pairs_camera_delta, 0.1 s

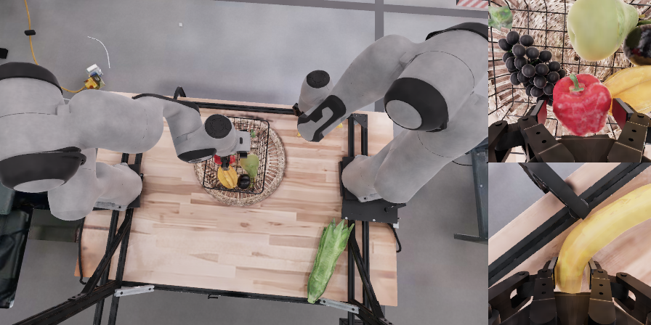R 253 -164 1160, 9 27 96, 75 62 -25, 32. L -66 -31 1059, 1 20 98, 1 98 -20, 74. Camera 1130, 0 -20 -98

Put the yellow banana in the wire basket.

R: position x=-27 y=+2 z=-78 rotation rx=-0.5 ry=-2.2 rz=+1.4 grip=-32 | L: position x=-24 y=-23 z=-53 rotation rx=-0.2 ry=-0.4 rz=-0.2 grip=+11
